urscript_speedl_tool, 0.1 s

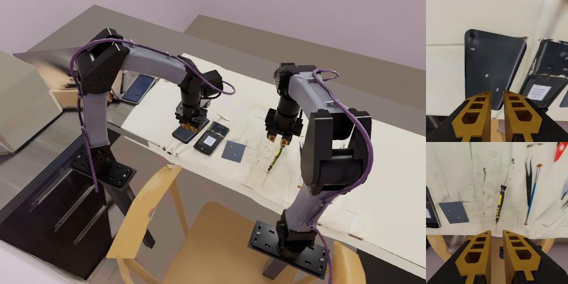R 196 683 492, 0 100 -1, 92 0 -39, 14. L -71 771 606, -2 100 -1, 92 1 -40, 14. Camera 798, 0 82 58, 100 0 0

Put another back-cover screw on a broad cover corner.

speedl(in_tool([0.000, 0.000, 0.000, 0.00, 0.00, 0.00]), a=5) # right
rq_move(220) # right
speedl(in_tool([0.001, 0.004, 0.003, 0.00, 0.00, 0.00]), a=5) # left
rq_move(218) # left
